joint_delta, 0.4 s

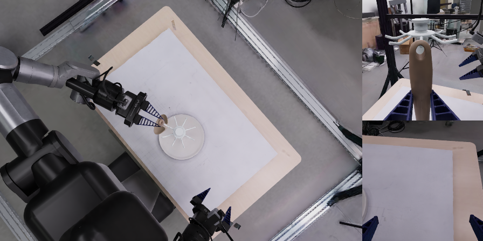R joints 48 -21 13 -144 -8 30 -87, 248 -223 207, 82 11 -57, 13 -99 -1, 103. L joints -2 89 -47 -118 24 -47 70, 267 134 365, 37 -93 0, -93 -37 -2, 21. Camera 276 36 1275, 5 6 -100, 76 -65 0

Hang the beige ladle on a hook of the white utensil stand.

L490488500492496520496479
